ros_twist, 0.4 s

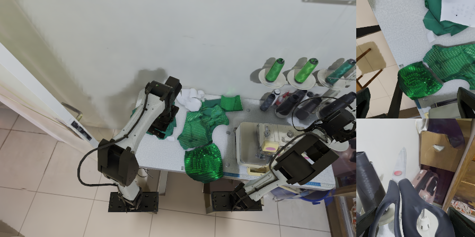R 282 -688 279, 29 -90 -33, -95 -30 -2, 74. L 275 84 290, 0 1 -100, 90 -43 -1, 98. Camera -81 30 1048, 46 0 -89, -1 -100 0

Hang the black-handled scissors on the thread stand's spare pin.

right_twist: {linear: {x: 0.031, y: -0.072, z: -0.025}, angular: {x: 0.09, y: 0.02, z: 0.00}}
right_gripper: {position: 0.058}
left_twist: {linear: {x: 0.000, y: 0.000, z: 0.000}, angular: {x: 0.00, y: 0.00, z: 0.00}}
left_gripper: {position: 0.098}
